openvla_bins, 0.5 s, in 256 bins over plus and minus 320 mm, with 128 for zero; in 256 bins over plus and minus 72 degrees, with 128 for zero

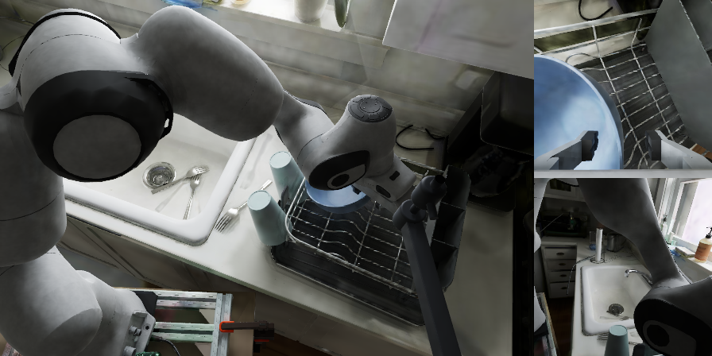R 230 42 787, 23 55 80, 64 53 -55, 50. Camera 848, 0 -51 -86

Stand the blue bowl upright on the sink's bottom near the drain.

128 128 128 128 128 128 100
